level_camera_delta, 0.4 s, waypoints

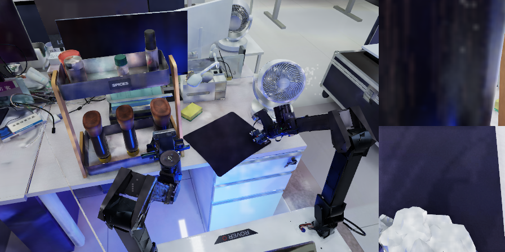R 304 826 814, -40 75 53, 81 1 59, 44. L -98 673 658, -27 -6 96, 96 3 27, 56. Camera 867, 0 69 73, 100 0 0

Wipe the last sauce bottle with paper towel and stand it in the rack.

R496520507501500499456 L475518551499499498460
